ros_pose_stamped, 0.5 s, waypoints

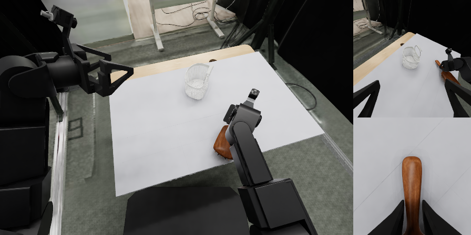R 504 -202 29, 39 -23 -89, -51 -86 0, 26. L 507 172 313, 61 -69 -40, -68 -71 19, 99. Base. Camera 217 25 572, 49 2 -87, 0 -100 -2
right_pose: {position: {x: 0.5037, y: -0.2022, z: 0.0287}, orientation: {x: 0.938, y: -0.257, z: 0.225, w: 0.062}}
right_gripper: {position: 0.0258}
left_pose: {position: {x: 0.5072, y: 0.1716, z: 0.3132}, orientation: {x: 0.794, y: -0.260, z: 0.474, w: 0.278}}
left_gripper: {position: 0.0990}
base: {forward: 0.0000, left: 0.0000, turn_left: 0.000}

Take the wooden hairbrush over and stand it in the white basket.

right_pose: {position: {x: 0.4997, y: -0.2062, z: 0.0387}, orientation: {x: 0.940, y: -0.252, z: 0.219, w: 0.064}}
right_gripper: {position: 0.0000}
left_pose: {position: {x: 0.5083, y: 0.1713, z: 0.3133}, orientation: {x: 0.794, y: -0.259, z: 0.474, w: 0.278}}
base: {forward: -0.0004, left: -0.0006, turn_left: 0.001}
